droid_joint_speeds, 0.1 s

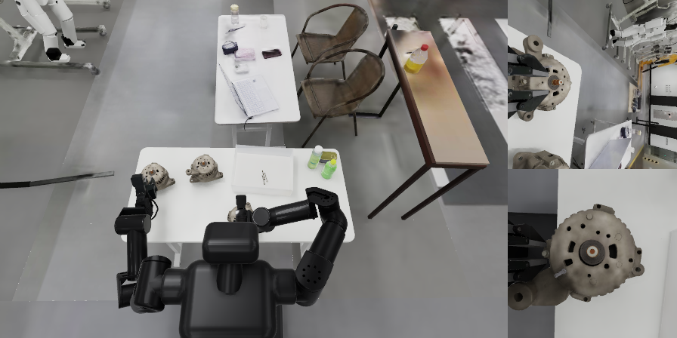R joints -78 -31 111 -123 -150 -6 -73, 287 -28 127, 7 0 -100, 4 -100 0, 18. L joints 4 23 17 -117 34 53 13, 516 424 204, 86 17 -47, 19 -98 -1, 19. Camera -107 -46 1430, 49 -3 -87, -1 -100 3

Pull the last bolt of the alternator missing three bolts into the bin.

[-0.01, 0.00, -0.01, -0.01, -0.02, 0.01, 0.00, 0.85, 0.00, 0.00, 0.00, 0.00, 0.00, 0.00, 0.00, 0.82]
